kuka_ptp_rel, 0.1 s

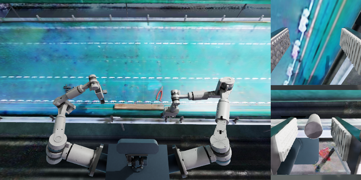R joints -22 59 17 -114 71 83 93, 316 -233 40, 4 1 -100, 0 -100 -1, 43. L joints 25 70 -51 -95 -70 112 -1, 443 292 104, 1 0 -100, -94 -34 -1, 62. Camera -82 0 1233, 48 2 -88, 2 -100 -1

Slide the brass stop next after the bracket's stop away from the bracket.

R: PTP_REL {A1 0.41, A2 -0.43, A3 0.56, A4 0.48, A5 1.91, A6 0.21, A7 -1.14}
R: GRIP(60.6)
L: GRIP(63.3)
